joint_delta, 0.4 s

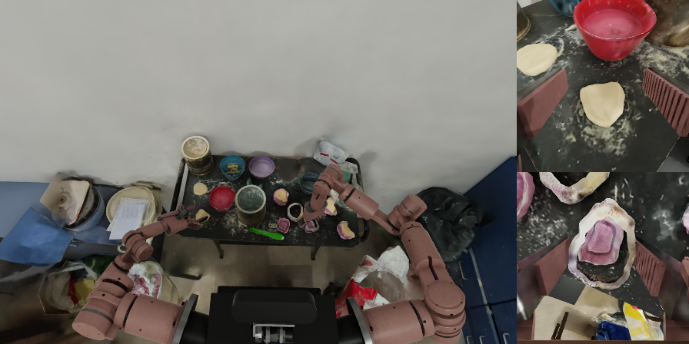R joints -28 80 42 -67 54 101 27, 397 -168 41, 0 -1 -100, 46 -89 1, 57. L joints -72 -75 102 -132 -27 53 10, 434 296 61, 56 -57 -61, -71 -71 1, 71. Camera -81 15 1317, 49 3 -87, 2 -100 -2

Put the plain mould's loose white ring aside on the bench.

R479429493414539506447490 L508450569433606580465510
